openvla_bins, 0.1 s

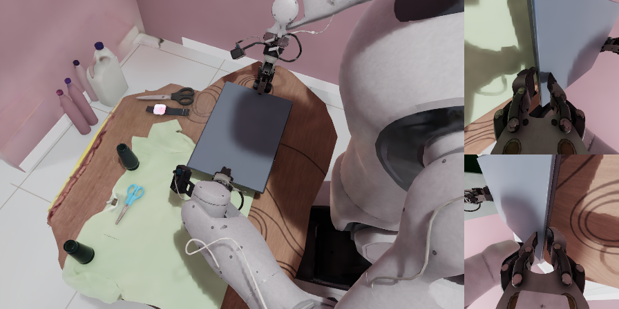R 91 -202 1043, -28 91 32, 13 -29 95, 19. L -20 66 904, 12 -19 97, 32 -92 -22, 21. Camera 905, 0 -51 -86

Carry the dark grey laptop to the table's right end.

134 121 133 128 127 129 10 133 120 133 128 128 128 15
